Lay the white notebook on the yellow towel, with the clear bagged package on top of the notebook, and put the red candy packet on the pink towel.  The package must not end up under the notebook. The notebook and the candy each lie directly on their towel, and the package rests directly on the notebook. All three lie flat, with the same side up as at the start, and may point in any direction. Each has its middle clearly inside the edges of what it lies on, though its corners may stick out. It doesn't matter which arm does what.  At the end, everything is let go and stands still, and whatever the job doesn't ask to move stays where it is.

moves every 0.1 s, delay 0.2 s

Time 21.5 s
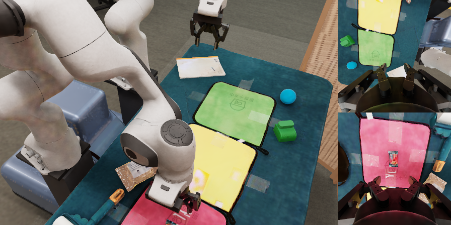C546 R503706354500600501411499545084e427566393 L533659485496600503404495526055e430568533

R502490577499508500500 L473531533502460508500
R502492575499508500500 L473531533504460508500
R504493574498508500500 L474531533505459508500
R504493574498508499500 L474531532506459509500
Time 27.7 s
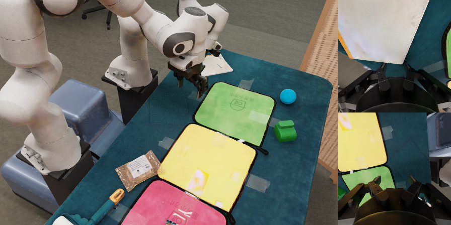C546 R519698463500600500425500566084e435567416 L520725524460589480545500411055e490565525

L522501486499487501500
L523501486499487501500
L523502487499487501500
L523502488499487500500
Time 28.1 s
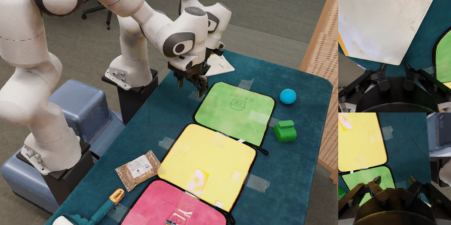C546 R519698463500600500425500566084e435567416 L525725521462589475556500417055e492566526

L523502489499487500500
L519502490499490500500
L517502491499492500500
L516502492499492500500
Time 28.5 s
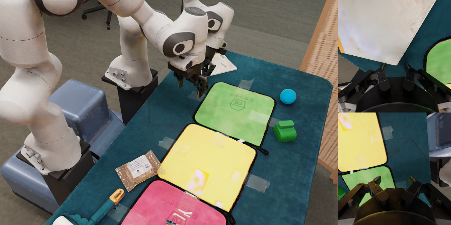C546 R519698463500600500425500566084e435567416 L530725520465589471565501424055e494567526

L517502492499492500500
L516502493499493500500
L516502493499493500500
L516502493499493499500
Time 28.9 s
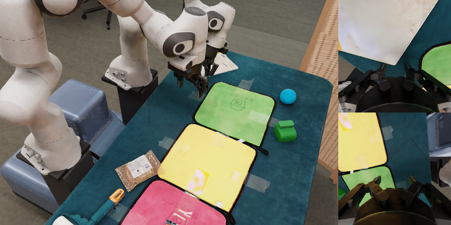C546 R519698463500600500425500566084e435567416 L533725519467589469570501429055e495567526

L513502493499495499500
L510502494499496499500
L508502495
L508502495
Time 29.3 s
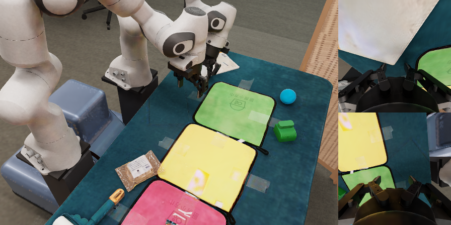C546 R519698463500600500425500566084e435567416 L535725519468589467573501432055e496568527

L507502495
L507502495
L507502495
L506502496
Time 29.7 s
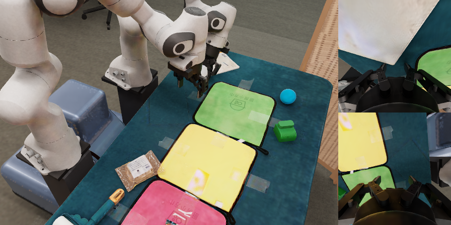C546 R519698463500600500425500566084e435567416 L535725518469589467574501433055e496568527

L505502496
L505501496
L507501496499501499500
L509501496498503498500
L511500496496507496500
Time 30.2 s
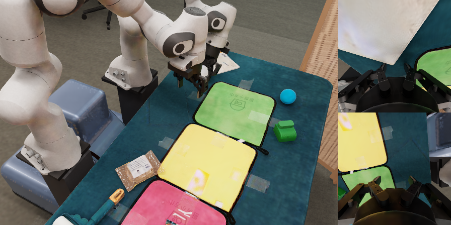C546 R519698463500600500425500566084e435567416 L536725518469589466575500433055e496568527

L511499496495510495500
L510499497495510495500
L513499497495511495500
L517499497496512495500
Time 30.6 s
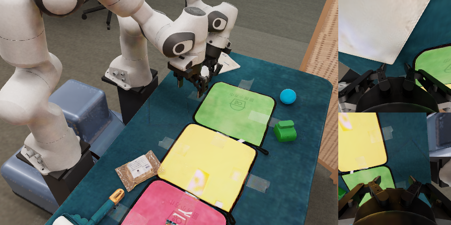C546 R519698463500600500425500566084e435567416 L537725517469589466572498430055e497568526

L516500497496511496500
L511500497497510498500
L506500498498510499500
L504501499498509500500
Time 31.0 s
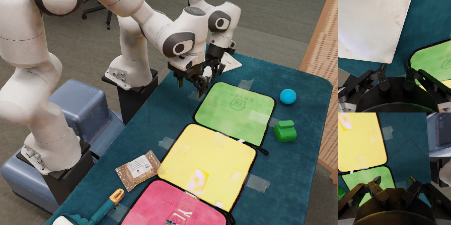C546 R519698463500600500425500566084e435567416 L541724516470589466566493425055e498569527

L504501500498507500500
L503501501498505500500
L502501501499505500500
L502501501499504500500
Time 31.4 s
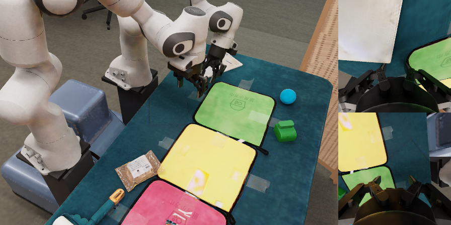C546 R519698463500600500425500566084e435567416 L542724516469589467562493422055e498569526

L502501501499504500500
L502501501499504500500
L502501501499504500500
R500500500500500500475 L501500501499504500500
R500500500500500500475 L500499500499504500500
R500500500500500500478 L498493499499504500500
R500500500500500500488 L496487498499504500500
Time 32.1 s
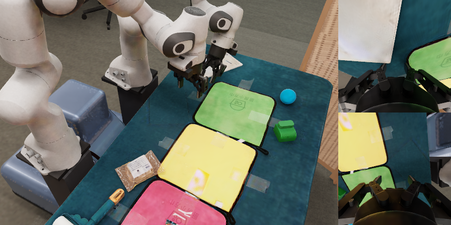C546 R519698463500600500425500566076e435567416 L542724516469589467562493422055e498569526

L495475498499504500500
R500500501500499500500 L493464497499504500500
R500500507501493500500 L495454502500504499500
R500501512502487501500 L497448506501504498500
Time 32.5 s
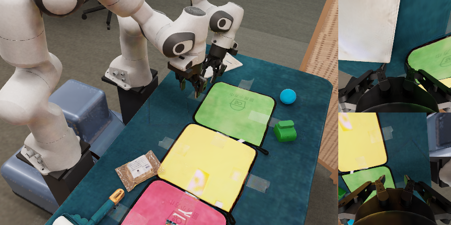C546 R519698463500600500425500566059e435567416 L542723515468589466562492422055e497568526

R500501523504477501500 L501451514502503497500
R502502532506470501500 L504455521503503497500
R504503541508463501500 L508463527504503497500
R507505547510458501500 L512469531505503497500
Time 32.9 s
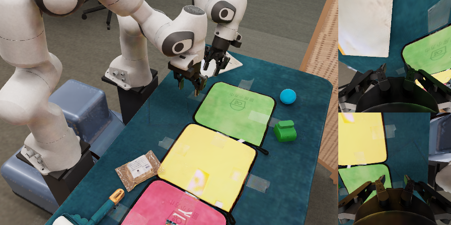C546 R518697466499600501416499554059e435567416 L545713516471590467559490420055e489565524

R509506550512455501500 L514475532505503497500
R510507551513454501500 L515479533505503497500
R511508552513454500500 L515483533505503498500
R511508553514454499500 L515487533505503498500
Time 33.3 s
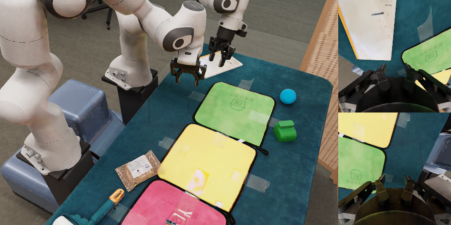C546 R517697477498600507401497513059e438569416 L552706524476593473557491418055e485563523

R510508553514454498500 L516491534505503497500
R511507553514454496500 L518495534505503497500
R511507552515454495500 L520498535505503497500
R512508552515454493500 L521500535505504497500
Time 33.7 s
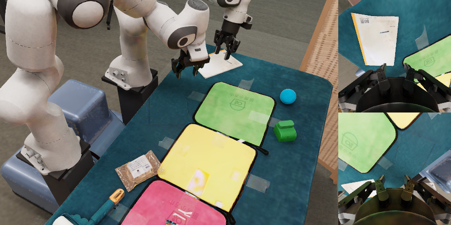C546 R517697491494598517406500465059e446573415 L559702532480595478555492417055e485564525

R512508552515454492500 L522501536505504496500
R513509552516455491500 L523501536506505496500
R513509552517455491500 L523501536506505496500
R513509552517456490500 L523500536505505496500
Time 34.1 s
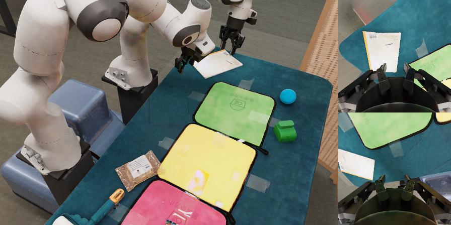C546 R517698504490596525433512426059e454579413 L567702541484597483553494416055e489565527

R513509552518456489500 L523501536505505496500
R512509553518457488500 L523502537505505496500
R512509553518458487500 L522504537506505496500
R512509553518458487500 L522505537506505496500
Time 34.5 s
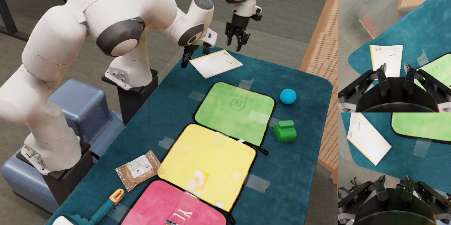C546 R518698517487594533476529408059e462588412 L575703549489599488551496414055e493567529

R511510550517462487500 L520505534506505497500
R510511546516466488500 L518504532505505497500
R510511536512475491500 L513503526504505498500
R510511528510482494500 L509501522503504499500
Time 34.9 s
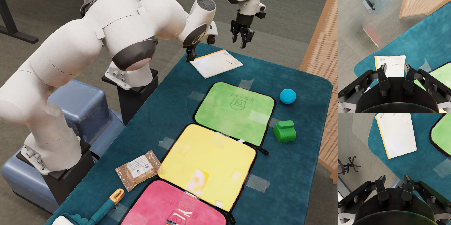C546 R518698530484590542521544413059e470597412 L582704558493600494549498413055e498569531

R509510518506489497500 L503500516502504500500
R508509511503494499500 L500498512502503500500
R507509507 L498497510502503500500
R506509505 L496496509501503500500
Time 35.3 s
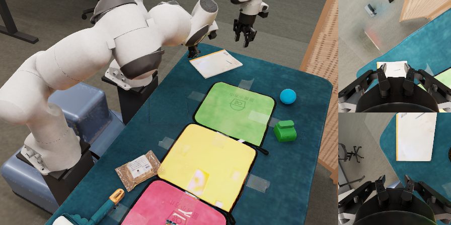C546 R519699537482587547540550423059e474604413 L586706561495600496548499412055e501571532

R506509505 L495496509501503500500
R505509505 L495496509501503500500
R505508504 L495496508
R503506504 L496496505
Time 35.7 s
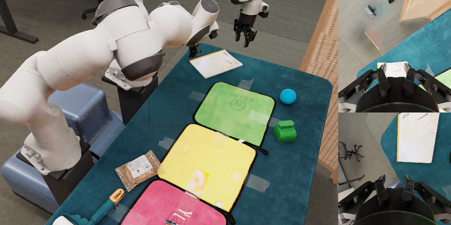C546 R520699538482587547542550424059e474606413 L586706562495600496547499412055e501571533

R502504502 L498496502
L498496499
L499497498
R499497499 L498497498
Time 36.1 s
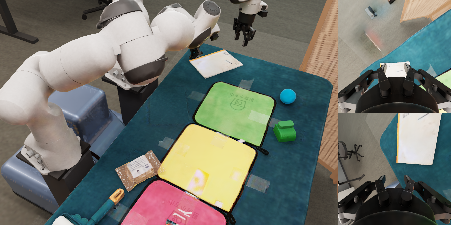C546 R521702539481586547542551424059e476609413 L586706564495600497546500411055e501571533

R499497499 L498498498
R499498498 L497499498
R500500497 L497500498
R500500497 L497501498
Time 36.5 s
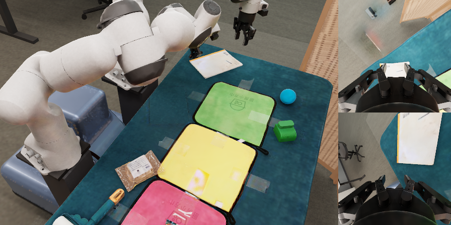C546 R521701539481586547541551424059e476609414 L586705564496600497546500411055e501571533

R500500497 L497501498
R500500497 L498500498
R500500497
R500500497
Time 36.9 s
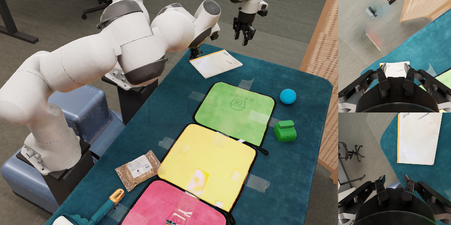C546 R521701539481586547541551424059e476609414 L586705564495600497546500411055e500571533

R500500497
R500501497
R499501498
R499501498
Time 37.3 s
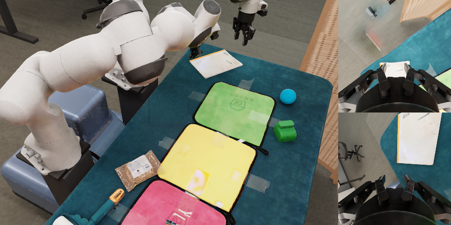C546 R521701539481586547541551424059e476609414 L585705564495600497546500411055e500571533

R498501499
hold
hold
hold
